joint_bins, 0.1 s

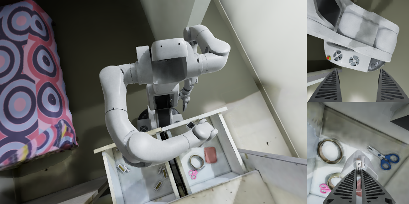R joints 25 4 -116 -106 -11 10 54, 99 179 76, 22 14 -97, -54 84 0, 12. L joints 155 -4 -4 -111 72 -6 -22, -214 184 -268, 37 -15 -92, -90 -31 -31, 119. Base. Camera 20 -102 1055, -23 3 -97, 14 99 0

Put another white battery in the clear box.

127 128 128 129 127 128 128 0 128 128 128 128 128 128 128 252 128 128 128
